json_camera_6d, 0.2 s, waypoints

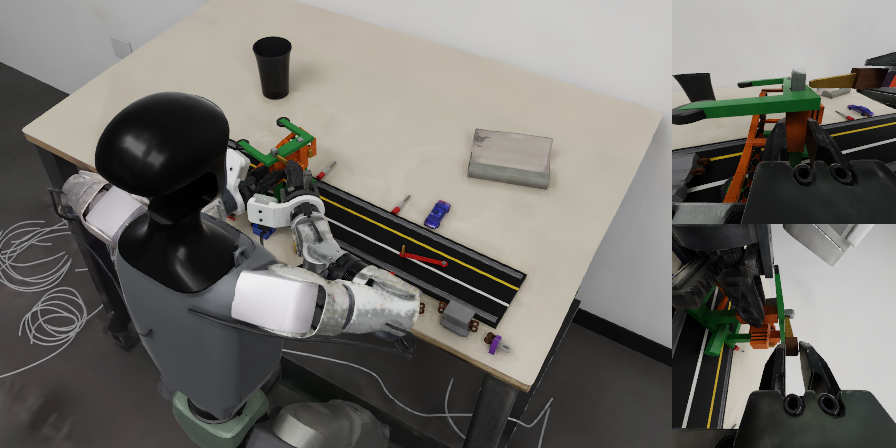R -72 -93 1167, -24 -72 65, 2 -67 -74, 13. L -106 -99 1232, 74 -49 47, 68 54 -51, 18. Camera 923, 0 -68 -73
{"right": {"position": [-0.072, -0.093, 1.167], "rotation": [-0.971, 0.165, -0.175, 0.019, -0.673, -0.740], "gripper": 0.013}, "left": {"position": [-0.106, -0.099, 1.232], "rotation": [0.002, -0.688, -0.726, 0.676, 0.535, -0.506], "gripper": 0.018}}

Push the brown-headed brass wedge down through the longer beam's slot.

{"right": {"position": [-0.075, -0.095, 1.169], "rotation": [-0.971, 0.164, -0.175, 0.017, -0.679, -0.734], "gripper": 0.000}, "left": {"position": [-0.106, -0.099, 1.232], "rotation": [0.002, -0.688, -0.725, 0.677, 0.535, -0.506], "gripper": 0.000}}
